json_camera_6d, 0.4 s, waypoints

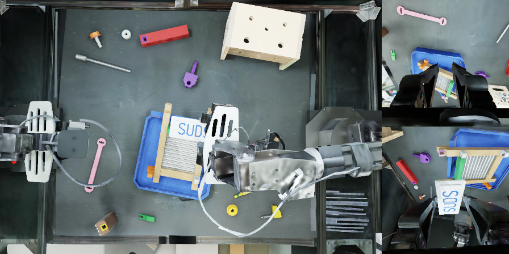R 25 12 593, -22 -24 94, -14 97 22, 48. L -263 29 603, 23 5 97, 1 -100 4, 20. Camera 859, 2 -5 -100
{"right": {"position": [0.025, 0.012, 0.593], "rotation": [0.965, 0.083, 0.248, -0.139, 0.966, 0.217], "gripper": 0.048}, "left": {"position": [-0.263, 0.029, 0.603], "rotation": [-0.973, 0.000, 0.232, 0.011, -0.999, 0.044], "gripper": 0.020}}

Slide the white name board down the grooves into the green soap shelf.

{"right": {"position": [0.022, -0.077, 0.708], "rotation": [0.961, 0.100, 0.259, -0.183, 0.930, 0.320], "gripper": 0.003}, "left": {"position": [-0.263, 0.029, 0.603], "rotation": [-0.973, 0.000, 0.232, 0.011, -0.999, 0.044], "gripper": 0.020}}
